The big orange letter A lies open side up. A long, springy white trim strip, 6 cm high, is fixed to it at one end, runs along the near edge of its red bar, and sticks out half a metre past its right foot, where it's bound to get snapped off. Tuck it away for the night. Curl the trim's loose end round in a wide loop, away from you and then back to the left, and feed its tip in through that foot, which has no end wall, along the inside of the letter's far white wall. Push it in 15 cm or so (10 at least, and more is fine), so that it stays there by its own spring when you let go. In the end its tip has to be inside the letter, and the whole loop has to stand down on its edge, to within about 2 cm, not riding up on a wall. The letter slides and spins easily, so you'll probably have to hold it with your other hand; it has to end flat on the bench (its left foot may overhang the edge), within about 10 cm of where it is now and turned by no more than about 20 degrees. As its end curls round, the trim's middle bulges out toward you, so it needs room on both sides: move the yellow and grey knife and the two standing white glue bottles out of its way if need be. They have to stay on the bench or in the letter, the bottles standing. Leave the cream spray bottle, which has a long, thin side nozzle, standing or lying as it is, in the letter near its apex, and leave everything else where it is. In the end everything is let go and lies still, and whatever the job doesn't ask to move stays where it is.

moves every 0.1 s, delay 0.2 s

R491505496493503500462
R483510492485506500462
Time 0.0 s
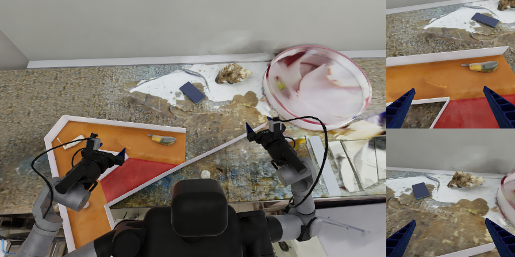C563 R574713370470528591595503531104e615735267 L417712337519557580598498478103e384686222

R477509491483506498476
R477510491483506498495
R477510489483506498500
R478510488483506498500
R479510486483506498500
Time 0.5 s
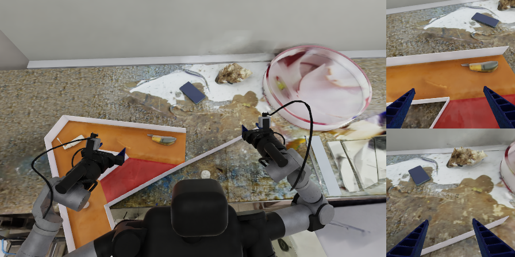C563 R565718365480552583598511517066e619717278 L417712337519557580598498478103e384686222

R479510484483506499500
R477510481483507499500
R476510479483507499500e476473532
R474508478484506499500e475476529
R477507478484506498500
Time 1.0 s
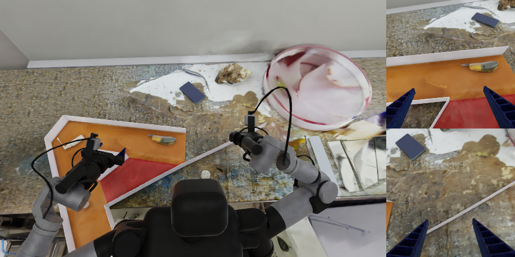C563 R553724356489576564599513500066e613697293 L417712337519557580598498478103e384686222

R484505486490503499500
R484504486491503500500
R479506478486506500500e479483515
R482504483490504499500e485480508
R484503485491504499500
